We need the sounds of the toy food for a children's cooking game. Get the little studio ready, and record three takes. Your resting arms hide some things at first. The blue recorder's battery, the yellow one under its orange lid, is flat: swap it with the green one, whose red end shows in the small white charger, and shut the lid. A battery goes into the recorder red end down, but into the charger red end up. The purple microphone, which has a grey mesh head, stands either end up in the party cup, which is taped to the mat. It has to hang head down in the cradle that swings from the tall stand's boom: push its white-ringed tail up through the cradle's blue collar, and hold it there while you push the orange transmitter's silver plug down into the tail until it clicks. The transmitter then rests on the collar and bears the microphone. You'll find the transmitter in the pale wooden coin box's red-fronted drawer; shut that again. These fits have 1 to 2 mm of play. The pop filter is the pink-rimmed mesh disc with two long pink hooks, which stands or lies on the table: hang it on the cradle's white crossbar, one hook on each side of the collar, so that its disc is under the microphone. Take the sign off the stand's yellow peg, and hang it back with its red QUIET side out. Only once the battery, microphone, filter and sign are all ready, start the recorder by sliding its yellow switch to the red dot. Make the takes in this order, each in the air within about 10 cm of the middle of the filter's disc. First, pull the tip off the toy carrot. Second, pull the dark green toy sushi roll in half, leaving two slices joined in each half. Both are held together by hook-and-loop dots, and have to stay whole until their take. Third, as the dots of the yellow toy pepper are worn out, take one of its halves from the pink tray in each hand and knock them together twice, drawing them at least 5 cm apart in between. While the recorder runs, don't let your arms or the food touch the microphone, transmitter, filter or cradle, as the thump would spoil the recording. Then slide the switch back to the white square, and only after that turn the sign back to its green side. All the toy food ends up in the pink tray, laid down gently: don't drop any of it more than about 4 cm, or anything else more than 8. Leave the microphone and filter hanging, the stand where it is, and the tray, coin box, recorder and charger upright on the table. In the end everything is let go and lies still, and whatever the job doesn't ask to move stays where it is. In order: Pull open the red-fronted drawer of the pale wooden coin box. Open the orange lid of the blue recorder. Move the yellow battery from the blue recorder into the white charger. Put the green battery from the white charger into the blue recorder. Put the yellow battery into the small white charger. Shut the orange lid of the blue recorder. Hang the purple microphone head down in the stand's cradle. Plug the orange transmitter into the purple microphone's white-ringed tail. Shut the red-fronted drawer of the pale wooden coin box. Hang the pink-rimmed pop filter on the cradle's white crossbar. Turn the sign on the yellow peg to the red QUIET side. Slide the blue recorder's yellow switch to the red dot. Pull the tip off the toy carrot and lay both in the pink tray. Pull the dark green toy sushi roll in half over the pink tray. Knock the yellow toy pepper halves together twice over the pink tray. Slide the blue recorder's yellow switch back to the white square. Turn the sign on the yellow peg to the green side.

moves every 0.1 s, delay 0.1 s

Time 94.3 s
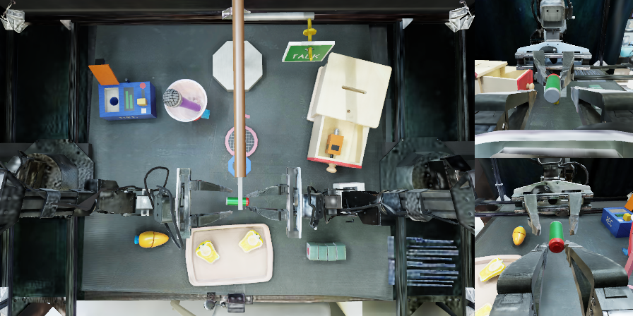C587 R503677233400499503503499600016 L497676234600501499501499600037

hold
L500500500500500500494
L500500500500500500494
L500500500500500500487
L500500500500500500487
L500500500500500500487
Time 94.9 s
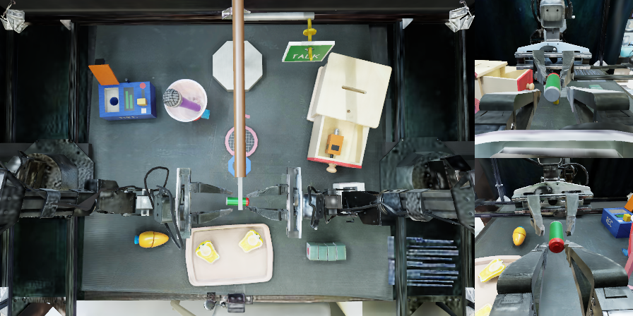C587 R503676233400499503503499600016 L497676234600501499501499600025

L500500500500500500488
L500500499500500500490
L500500499500500500490
L500500498500500500494
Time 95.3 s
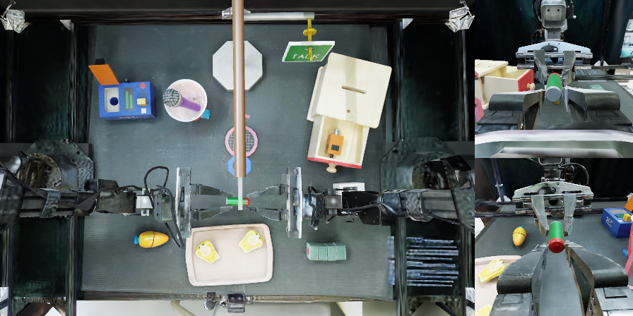C587 R503676233400499503503499600016 L497676235600502499501499600017

L500500498500500500494
R500500499500499499518 L500500499500500500494
R500500500500500499518 L499501499500500500504
R500501500500500500513
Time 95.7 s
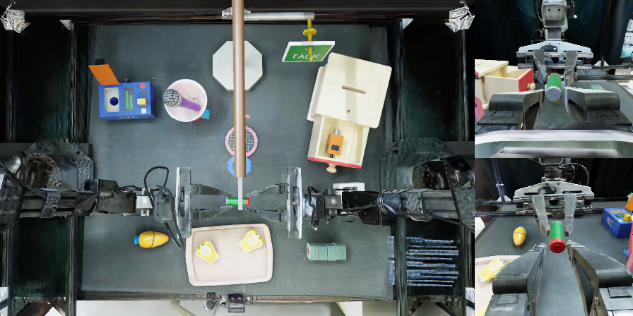C587 R503676233400499502502499600026 L497676235600502499501500600017

hold
hold
R500503500
R500503500
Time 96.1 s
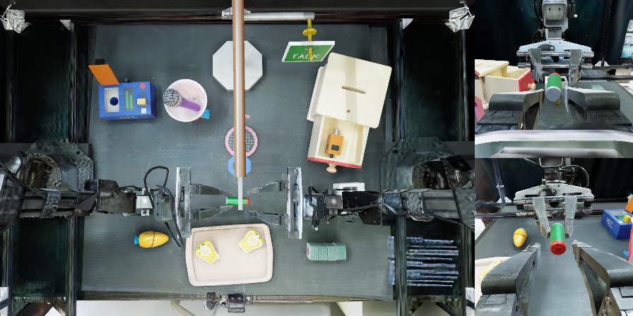C587 R503676233400499502502499600033 L497676235600501499501500600017

R511504499498498492500 L485500503502502507500
R522503500496497485500 L471501507505503513500
R524500501497497487500 L471500509505502512500
R525502501497497486500 L472502519506499512500
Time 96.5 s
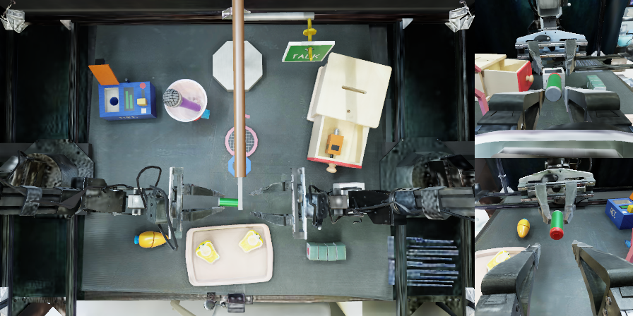C587 R506676232400508500500502600033 L491676235599510496504497600017

R527504500496497485500 L471503526507498514500
R527504500496497485500 L472503530507497514500
R528504500497498485500 L471503531506496514500
R529504500498498484500 L470504532506496514500
